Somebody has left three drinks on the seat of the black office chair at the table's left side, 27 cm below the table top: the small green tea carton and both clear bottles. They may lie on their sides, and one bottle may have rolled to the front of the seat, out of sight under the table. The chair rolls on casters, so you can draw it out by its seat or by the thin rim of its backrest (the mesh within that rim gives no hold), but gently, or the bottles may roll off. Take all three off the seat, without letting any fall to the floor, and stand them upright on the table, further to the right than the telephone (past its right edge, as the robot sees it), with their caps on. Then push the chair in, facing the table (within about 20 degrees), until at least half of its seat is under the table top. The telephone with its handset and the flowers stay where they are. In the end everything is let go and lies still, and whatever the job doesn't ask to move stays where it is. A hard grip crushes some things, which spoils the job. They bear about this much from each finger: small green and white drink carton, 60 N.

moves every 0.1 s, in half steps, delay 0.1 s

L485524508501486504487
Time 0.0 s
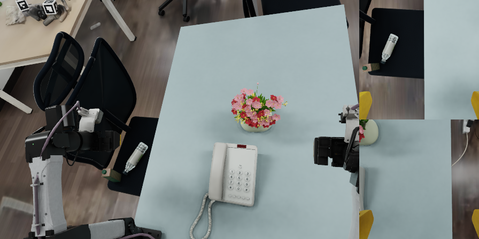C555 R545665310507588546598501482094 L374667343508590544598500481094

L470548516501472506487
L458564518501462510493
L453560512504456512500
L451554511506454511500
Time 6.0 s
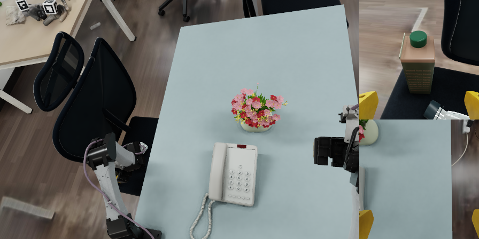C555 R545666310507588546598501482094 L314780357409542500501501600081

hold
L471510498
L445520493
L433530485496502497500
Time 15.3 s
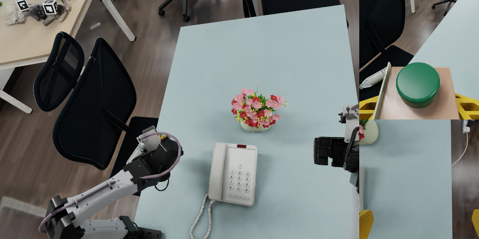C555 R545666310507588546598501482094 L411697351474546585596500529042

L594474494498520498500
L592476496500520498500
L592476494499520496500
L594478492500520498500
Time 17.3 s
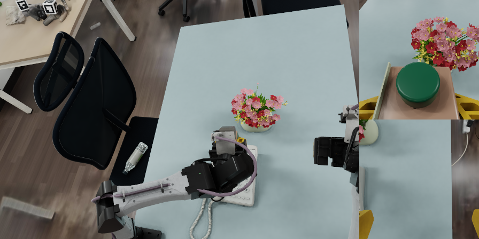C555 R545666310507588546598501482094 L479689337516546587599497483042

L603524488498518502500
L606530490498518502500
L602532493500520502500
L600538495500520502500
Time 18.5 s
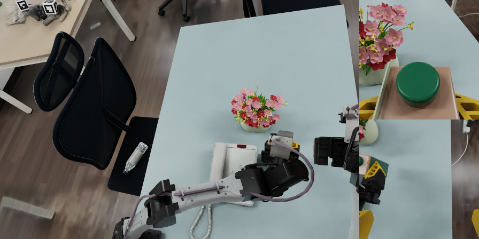C555 R545666310507588546598501482094 L517708337532541585594499465042

L533554504499510504500
L525548503498508502500
L518546502498506502500
L514552502499506504500
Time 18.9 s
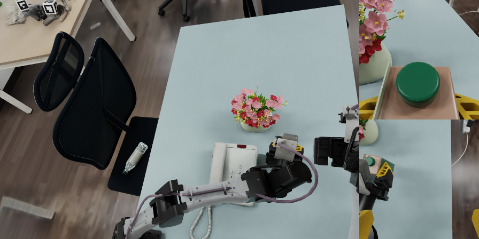C555 R545666310507588546598501482094 L520712337534540585593498464042

L512556500497506506500
L508564499497506508500
L506568499495506511500
L506572499495506511500
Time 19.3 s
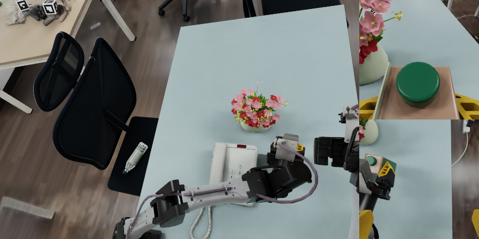C555 R545666310507588546598501482094 L521713337535539585593496464042

L506570499495506511500
L506566499495506511500
L506560499495506511500
L508554499497506508500
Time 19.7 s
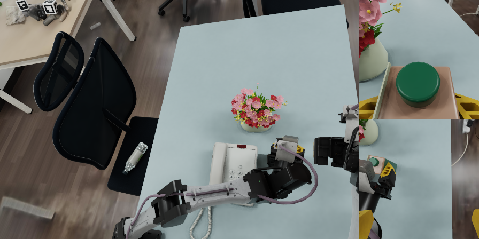C555 R545666310507588546598501482094 L520716337534540585593498464042

L508550499497506508500
L506550499497506508500
L504550499495506511500
L504552499495506511500
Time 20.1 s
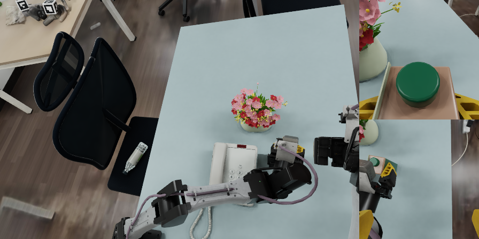C555 R545666310507588546598501482094 L521716337535539585593497464042

L504544499497506508500
L504528499497504506500
L502508502
L503496504
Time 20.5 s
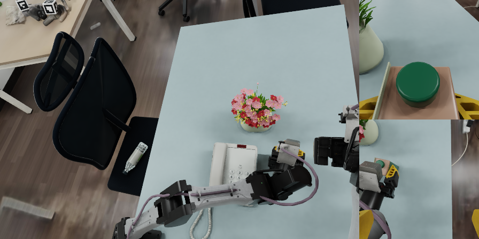C555 R545666310507588546598501482094 L521723336535542584592501461042

L502496502
L504496499
L504496499
L504496499
L504496499
L504496499
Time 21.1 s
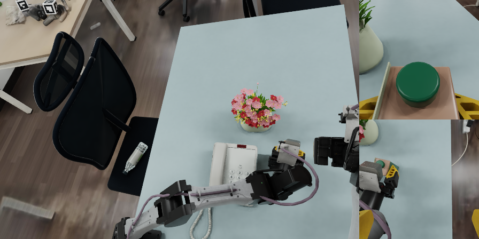C555 R545666310507588546598501482094 L521723336535543583592501461042

L502496502
L500496502
L500496502
hold
L500496500502498498527
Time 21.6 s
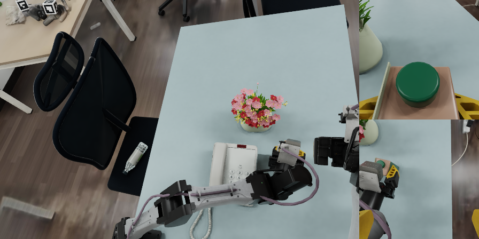C555 R545666310507588546598501482094 L521723336535543583592501461042

L500496500502498498527
L500498502502498498516
hold
hold
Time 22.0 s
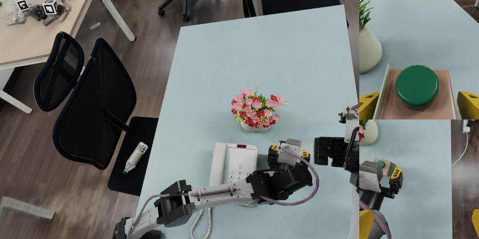C555 R545666310507588546598501482094 L522722336536542583592500461068

hold
hold
hold
hold
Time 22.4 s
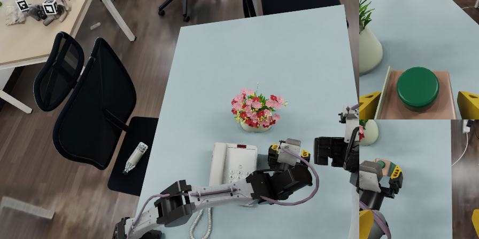C555 R545666310507588546598501482094 L522722336535542584592500461068

hold
L488472469
L476442439
L439422437493504511500
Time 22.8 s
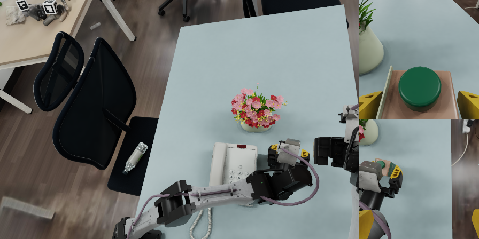C555 R545666310507588546598501482094 L521723336534542584592502462068

L416390443488510514500
L411380482483510512500
L417396511481510511500
L417440531480512517500
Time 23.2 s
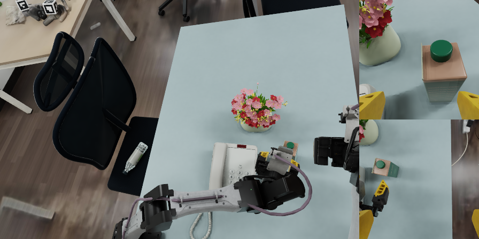C555 R545666310507588546598501482094 L509712327531551580590511458068

L412476540479514525500
L412490538478516529500
L416482533479518527500
L421472531481520523500
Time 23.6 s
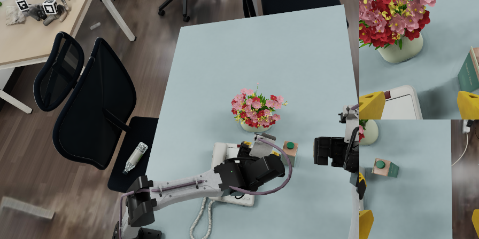C555 R545666310507588546598501482094 L496710335525563574587519454068

L419470531481520521500
L417474531481520523500
L417480531481520523500
L417484529481522523500
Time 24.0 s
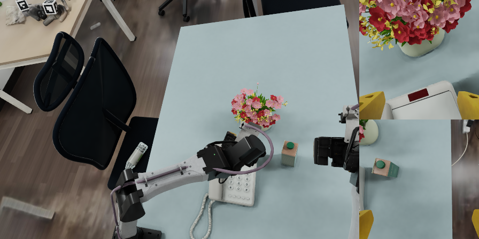C555 R545666310507588546598501482094 L483708344519573565581526447068

L415486527481524521500
L417484527481524521500
L417484525482524518500
L419486525482524517500
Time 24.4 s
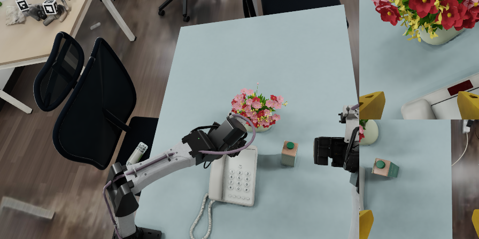C555 R545666310507588546598501482094 L470709352513581557574530440068

L416486521484524516500
L416488521484524514500
L418490519484524514500
L416492517483526512500
